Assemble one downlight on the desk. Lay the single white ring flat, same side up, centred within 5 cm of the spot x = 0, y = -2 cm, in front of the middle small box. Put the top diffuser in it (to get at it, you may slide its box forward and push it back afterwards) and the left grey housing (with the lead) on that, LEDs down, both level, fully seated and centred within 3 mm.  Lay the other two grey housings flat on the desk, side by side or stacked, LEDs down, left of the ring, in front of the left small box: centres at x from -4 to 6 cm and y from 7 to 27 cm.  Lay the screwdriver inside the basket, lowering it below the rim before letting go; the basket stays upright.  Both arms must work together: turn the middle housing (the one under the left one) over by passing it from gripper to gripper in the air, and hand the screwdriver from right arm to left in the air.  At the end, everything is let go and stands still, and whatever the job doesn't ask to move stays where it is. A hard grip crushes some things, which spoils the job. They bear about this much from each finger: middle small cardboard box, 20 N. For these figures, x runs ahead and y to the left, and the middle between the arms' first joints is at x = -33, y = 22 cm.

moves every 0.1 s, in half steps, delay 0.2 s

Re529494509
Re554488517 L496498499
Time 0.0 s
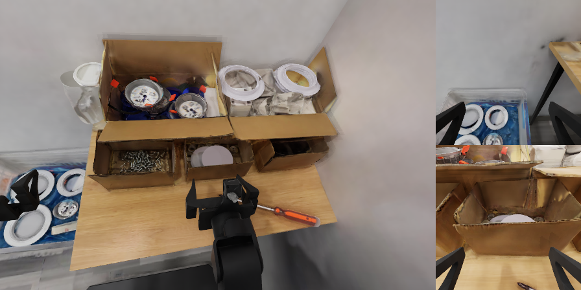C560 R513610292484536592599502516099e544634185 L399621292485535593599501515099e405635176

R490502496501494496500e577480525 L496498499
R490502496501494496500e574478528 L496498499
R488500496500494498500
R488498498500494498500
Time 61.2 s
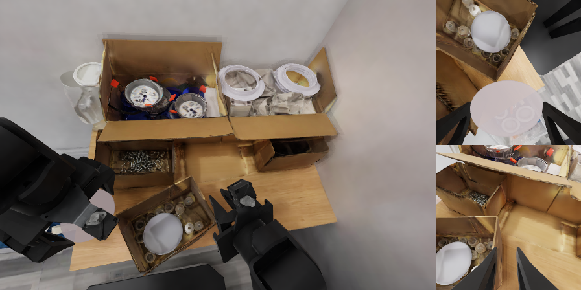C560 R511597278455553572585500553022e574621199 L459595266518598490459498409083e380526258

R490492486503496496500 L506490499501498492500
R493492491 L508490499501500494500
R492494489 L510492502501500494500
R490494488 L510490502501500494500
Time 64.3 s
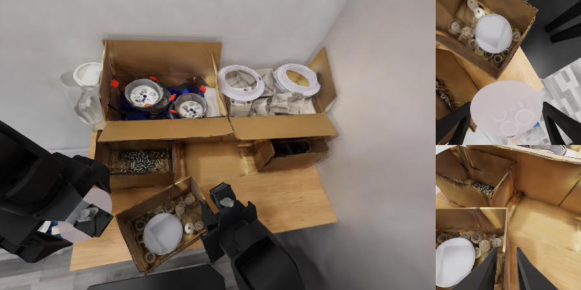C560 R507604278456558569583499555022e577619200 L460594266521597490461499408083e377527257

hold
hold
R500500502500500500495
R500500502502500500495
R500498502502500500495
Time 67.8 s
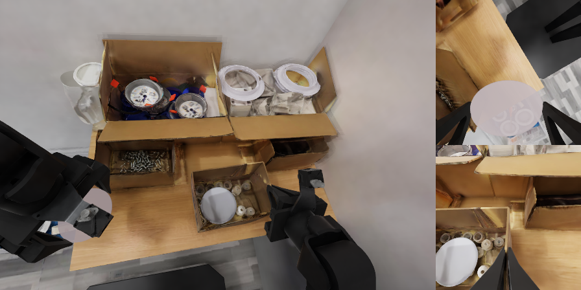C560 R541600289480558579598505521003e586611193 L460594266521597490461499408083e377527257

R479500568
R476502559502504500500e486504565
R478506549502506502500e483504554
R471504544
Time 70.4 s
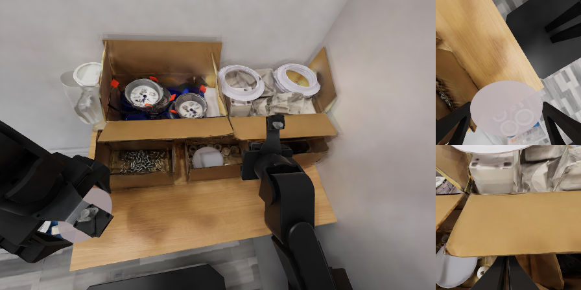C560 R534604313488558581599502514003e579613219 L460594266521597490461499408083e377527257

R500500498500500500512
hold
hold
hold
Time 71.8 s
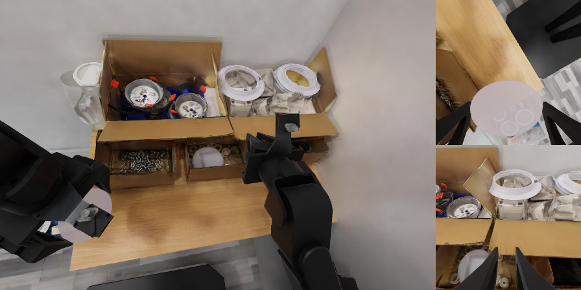C560 R529583312481538590598499521020e580612222 L460594266521597490461499408083e377527257

R481492568486496498500
R473490567488496498500
R468492562488494498500
R474504536490496500500
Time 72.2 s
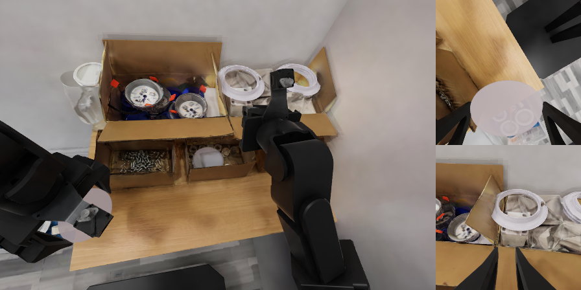C560 R526579324478545587597498525020e578607236 L460594266521597490461499408083e377527257

R469510529491496503500
R465510527492496501500e488482535
R465504529492496501500e490476539
R472498524494496501500
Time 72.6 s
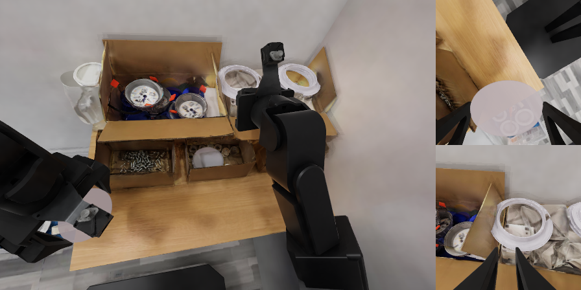C560 R522579331478550584596498527020e575603244 L460594266522597490461499408083e377527257

R483504520494498501500
R483508518494498501500
R477506515493496503500
R475506514493496503500e497482522
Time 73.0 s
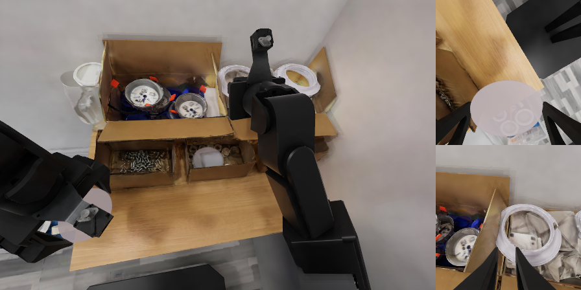C560 R520578334478552583596497527020e574599250 L460594266522597490461499408083e377527257

R473504514493496503500e498478522
R482504511
R498502510
R499506504
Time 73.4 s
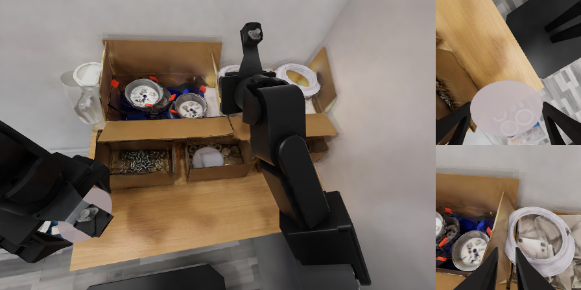C560 R515578336475553581596499530020e573597252 L460594266522597490461499408083e377527257

R498506502
R498506502
R498506502
R498504502
hold
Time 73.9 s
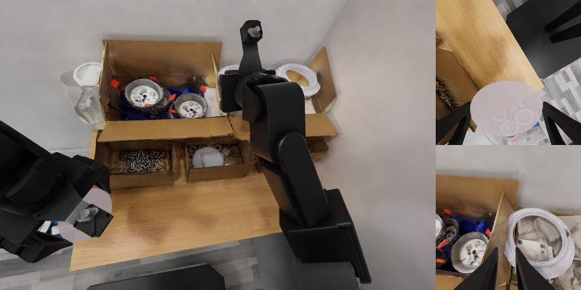C560 R515578337475554580596500529020e573596253 L460594266522597490461499408083e377527257

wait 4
R497506520494500497500
R496510536490500496500
R496508536492500499500
R494512527492500499500
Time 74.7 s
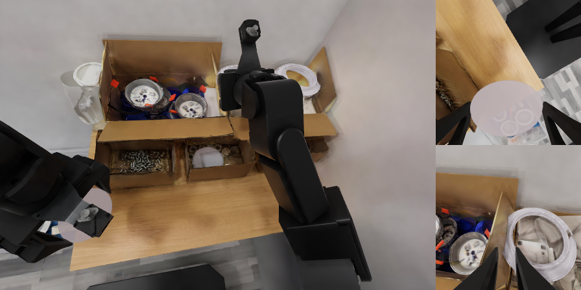C560 R516579340477557579596499529020e573595255 L460594266522597490461499408083e377527257

R485520520492498499500e495482515
R483516520494498501500e497480516
R492510515
R502510512
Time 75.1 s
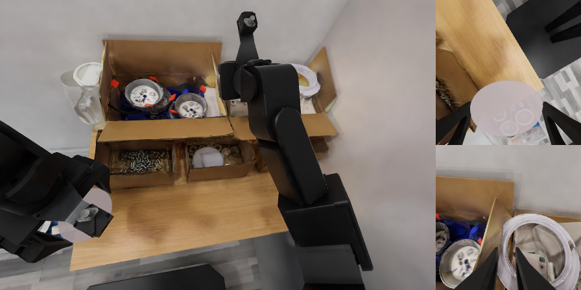C560 R514581345476561576595500530020e572592258 L460594266522597490461499408083e377527257

R501514508
R497518508
R495520505
R495520503e504494501
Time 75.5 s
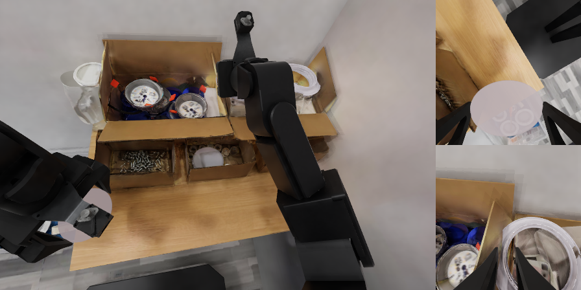C560 R515582347477560577596500529020e572590259 L460594266522597490461499408083e377527257

R496514499e506492501
R500512498
R510498502
R510498502
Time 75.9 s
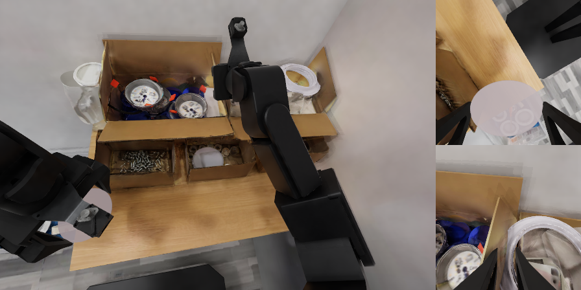C560 R513585347476561575595500530020e572590259 L460594266522597490461499408083e377527257

R508498501
R508498501
R506498501
hold
hold
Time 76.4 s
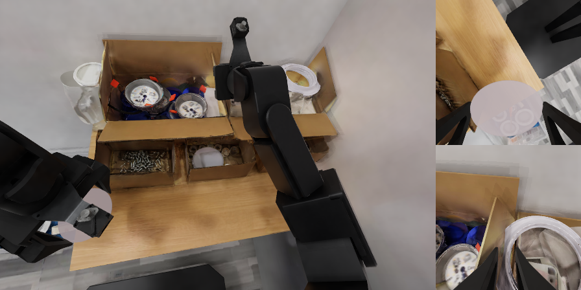C560 R514585347477561576595500530020e572590259 L460594266522597490461499408083e377527257

hold
R500500500498500500495
R500500500498500500495
R502498502500500500494
R500498500500500500494
R500500500500500500495
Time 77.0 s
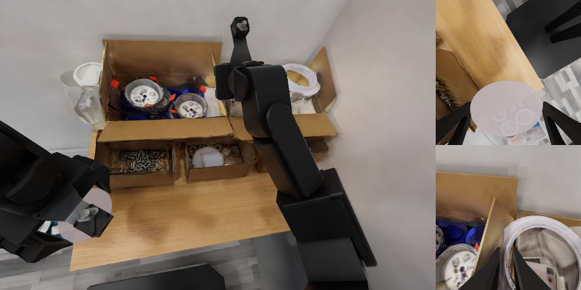C560 R514585347477561575596500530014e572590259 L460594266522597490461499408083e377527257

R500500500500500500495
R500500500500500500495
R500500500500500500495
hold
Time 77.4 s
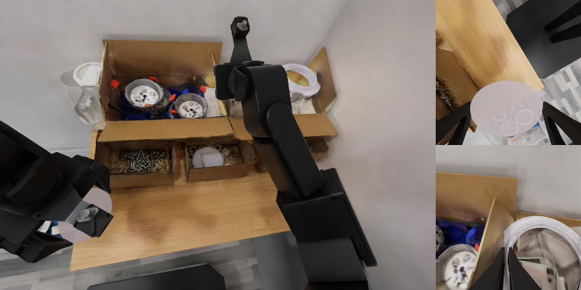C560 R514585347477561575596500530002e572590259 L460594266522597490461499408083e377527257

hold
hold
R501476492500500500507
R502452486
R512452461511504506500
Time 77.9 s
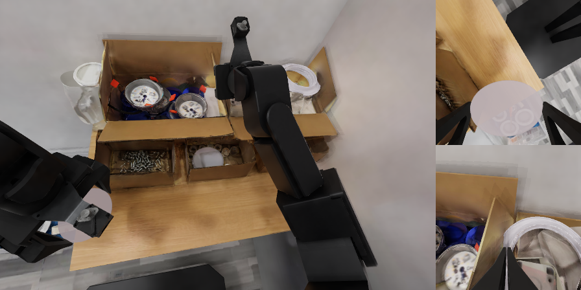C560 R515585347477563575596500529002e573590259 L460594266522597490461499408083e377527257

R516458438520506513500
R512484437515504510500
R508504435511504508500e532522452
R507496428517504511500e533524449
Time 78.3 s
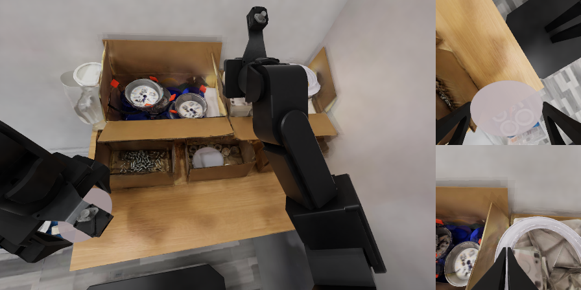C560 R519578340478556580597504524002e577590255 L460594266522597490461499408083e377527257

R513498417517504509500
R506508414513504508500
R490506413513502506500
R487504417514502502500
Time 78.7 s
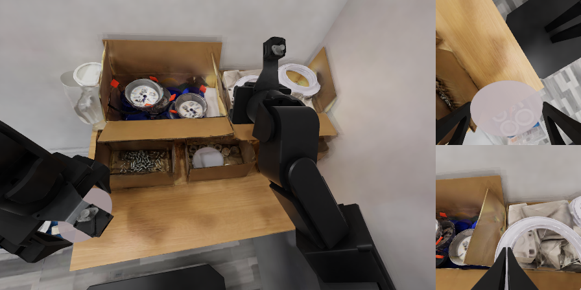C560 R523579328480547586598509518002e582595245 L460594266522597490461499408083e377527257

R483510418512500502500
R477514417510498500500
R473518415508498499500
R467522414504496499500
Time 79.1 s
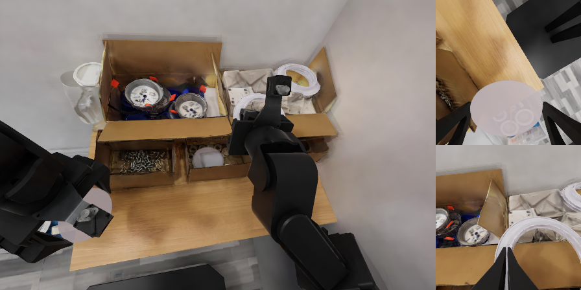C560 R523580314485539591599508513002e583601237 L460594266522597490461499408083e377527257

R463526413504496499500
R463526415504496501500
R455536416498492502500
R454538420496490501500
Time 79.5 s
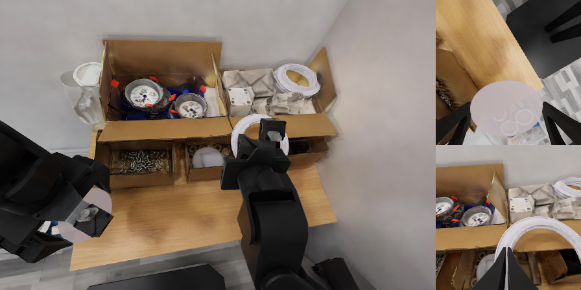C560 R521584300490534593599502510002e583605230 L460594266522597490461499408083e377527257

R457538424496492501500
R461544429492490501500e472546447
R456552432486488500500
R462550435486490498500
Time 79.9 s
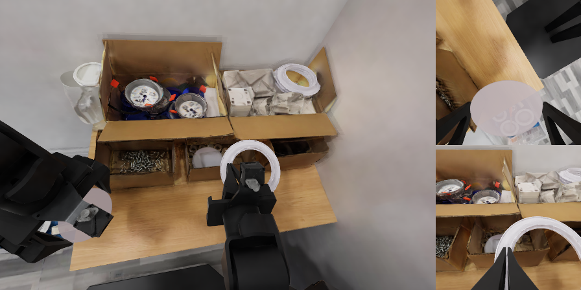C560 R515591288488536592599498513002e581611222 L460594266522597490461499408083e377527257

R457550438486486498500
R459554441484486497500
R464552446484488497500
R466560462482484501500
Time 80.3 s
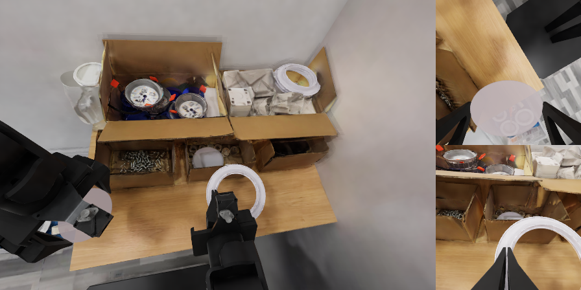C560 R510602278486545588598493520002e579615215 L460594266522597490461499408083e377527257

R472566475477482502500
R484562483480486497500
R497554491486490496500
R493550493486490498500
